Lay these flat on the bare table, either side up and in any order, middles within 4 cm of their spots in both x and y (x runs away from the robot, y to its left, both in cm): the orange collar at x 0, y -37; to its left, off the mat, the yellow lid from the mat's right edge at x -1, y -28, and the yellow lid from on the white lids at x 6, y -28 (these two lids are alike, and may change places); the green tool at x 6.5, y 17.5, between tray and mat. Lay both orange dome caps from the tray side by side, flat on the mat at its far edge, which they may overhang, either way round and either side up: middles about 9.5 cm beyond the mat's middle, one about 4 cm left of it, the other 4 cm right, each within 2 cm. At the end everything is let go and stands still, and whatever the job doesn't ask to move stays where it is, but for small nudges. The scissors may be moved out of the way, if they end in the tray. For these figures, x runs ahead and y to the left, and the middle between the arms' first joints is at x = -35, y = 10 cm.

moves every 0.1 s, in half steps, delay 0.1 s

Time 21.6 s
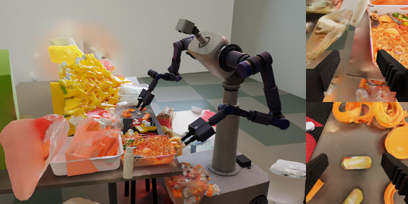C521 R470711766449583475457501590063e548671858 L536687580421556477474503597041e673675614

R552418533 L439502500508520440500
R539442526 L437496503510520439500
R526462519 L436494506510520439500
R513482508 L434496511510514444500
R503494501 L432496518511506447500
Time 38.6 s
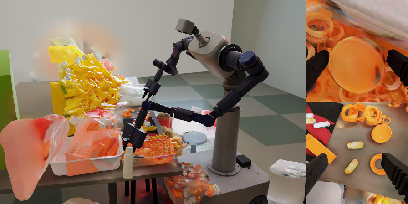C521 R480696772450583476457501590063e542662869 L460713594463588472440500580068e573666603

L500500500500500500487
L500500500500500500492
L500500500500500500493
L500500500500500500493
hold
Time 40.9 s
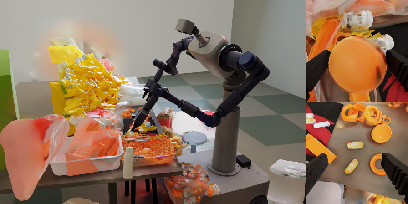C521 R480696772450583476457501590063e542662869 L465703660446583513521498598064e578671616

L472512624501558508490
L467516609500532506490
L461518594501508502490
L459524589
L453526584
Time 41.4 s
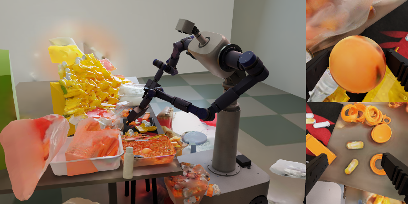C521 R480696772450583476457501590063e542662869 L457708689450581530550500586064e569664625

L453528584
L453526584
L462532566
L469536551
L485532529
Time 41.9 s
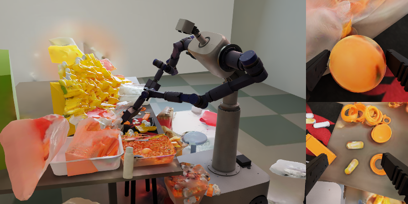C521 R480696772450583476457501590063e542662869 L446718708450581530550500586064e561651644

L495520515
L497510503
hold
hold
hold
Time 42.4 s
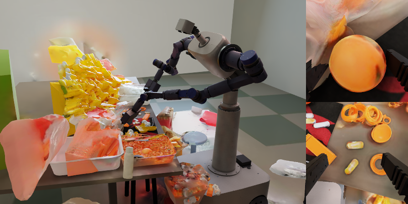C521 R480696772450583476457501590063e542662869 L445722710449581530550500586064e559645651

hold
L500500500500500500514
L500500500500500500508
hold
hold
hold
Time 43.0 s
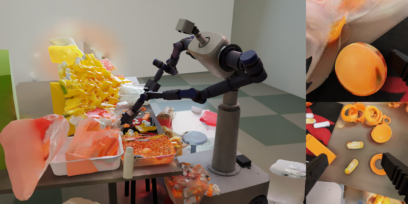C521 R480696772450583476457501590063e542662869 L445722710449581530550500586072e559646650

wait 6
L508482493
L517466483
L529464451
L539462431
L551458404
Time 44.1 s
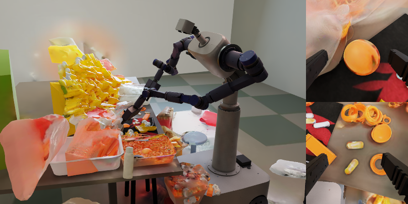C521 R480696772450583476457501590063e542662869 L449713705449581530551500586071e562654639

L561452389e542560385
L560460377499492498495e546550395
L557466372499486496495
L550480366500466494500
L544492361500450489500
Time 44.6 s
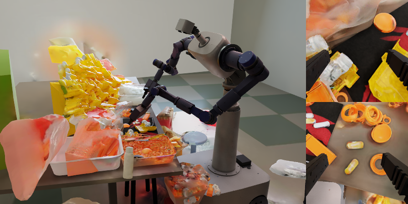C521 R480696772450583476457501590063e542662869 L463702675448582526543499590067e573668616

L542498362498448488500
L541498363499448490500
L542498362499448490500e536522487
L542498362500448489500e528516490
L542498366500446489500
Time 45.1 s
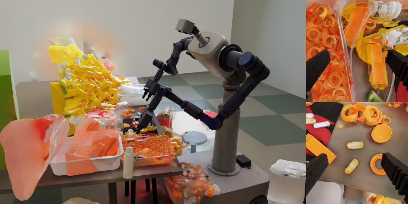C521 R480696772450583476457501590063e542662869 L474701639451587500495497600067e583674609

L541498365499446490500
L535500384499456492500
L530506400499462492500
L521520429500478494500
L514530449499492498500
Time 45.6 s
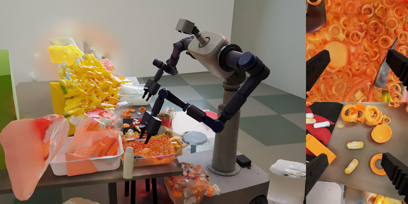C521 R480696772450583476457501590063e542662869 L483701609462591482456499590067e586675604

L510532462
L510534473
L505518485
L502504495
hold
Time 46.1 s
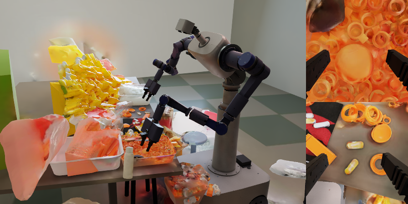C521 R480696772450583476457501590063e542662869 L485708601463591480453500588067e591677601

hold
L508510497
L516516497
L514520497
L506520500
L502518499
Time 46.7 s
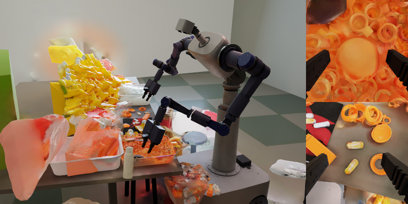C521 R480696772450583476457501590063e542662869 L487711601463591481453500588067e593678600

L502518499
L500510500500500500484
L501502502500500500484
L500500500500500500491
L500500500500500500492
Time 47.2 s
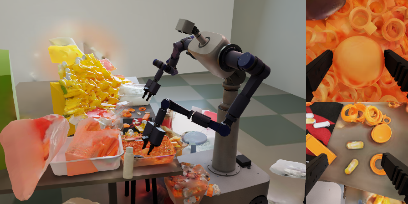C521 R480696772450583476457501590063e542662869 L487713600462591480453500588059e595678600

L500500500500500500493
hold
hold
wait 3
L500482500
L501464502
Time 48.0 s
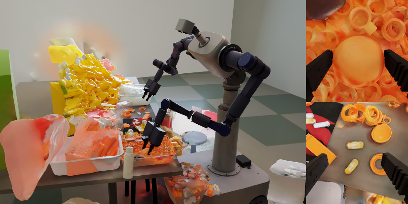C521 R480696772450583476457501590063e542662869 L487713600462591480453500588059e595678600

L496444514
L492432526
L475448568500518500490
L461470607500536500490
L455490624501542502490
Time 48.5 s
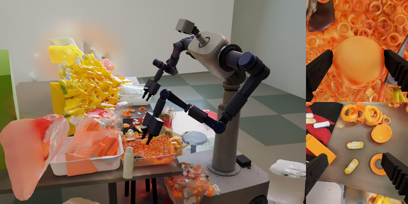C521 R480696772450583476457501590063e542662869 L484701610462591483461501592059e587675603

L452498629501544502490
L453502631500546500490
L451500632502546499490e457478551
L452500634502546499490e456474556
L452500636500546500490
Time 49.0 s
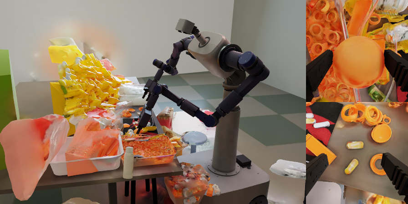C521 R480696772450583476457501590063e542662869 L473701641458591499499500600059e578671613

L452504629501546502490
L451510625501544502490
L451522607500528500490
L451532589500512500490
L453546576
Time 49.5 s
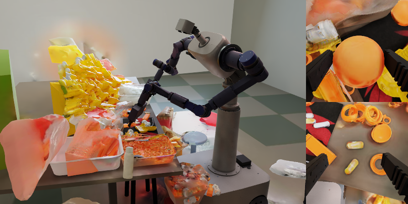C521 R480696772450583476457501590063e542662869 L461704673461591515536500593059e565661625

L453552570
L460554554
L469552543
L485540522
L495524510
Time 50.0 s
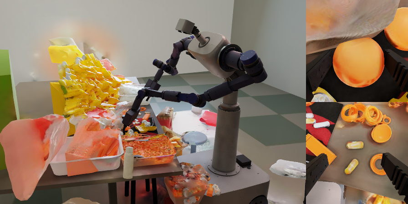C521 R480696772450583476457501590063e542662869 L450720690461591516537500593059e558649641

L497512503e495492498
Le495494491
hold
hold
hold
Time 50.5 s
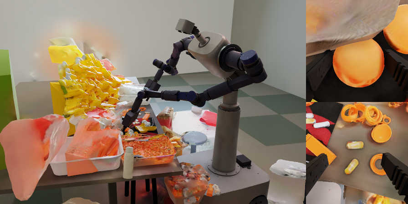C521 R480696772450583476457501590063e542662869 L450722691461591516538500593059e557647642

L500500500500500500514
L500500500500500500510
hold
hold
hold
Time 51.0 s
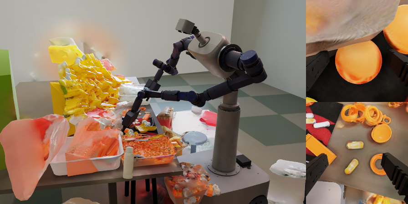C521 R480696772450583476457501590063e542662869 L449722691461591516538500593068e557647642

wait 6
L502482499
L504466499
L520446495
L533432492
L555432487
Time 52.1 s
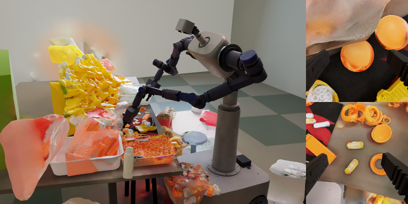C521 R480696772450583476457501590063e542662869 L452712691461591516538500593068e558650638

L569432486e522540441
L569442486e520532448
L563446486
L545462490
L530476494
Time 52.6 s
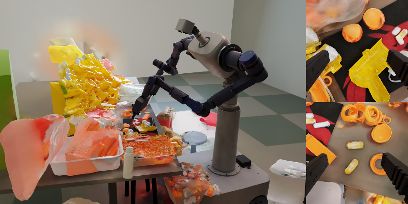C521 R480696772450583476457501590063e542662869 L468696688461591516538500592068e562658627

L513488495
L504498499
hold
hold
hold
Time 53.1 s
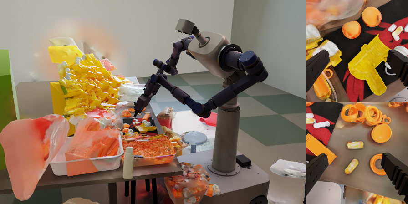C521 R480696772450583476457501590063e542662869 L470693687461591516538500592068e563659626

hold
hold
hold
hold
hold
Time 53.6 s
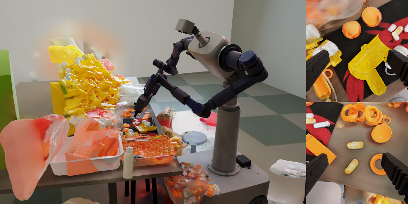C521 R480696772450583476457501590063e542662869 L471693687461591516538500592068e563659626

hold
hold
hold
hold
hold
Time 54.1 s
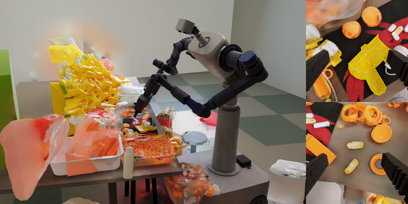C521 R480696772450583476457501590063e542662869 L471693687461591516538500592068e563659626

done
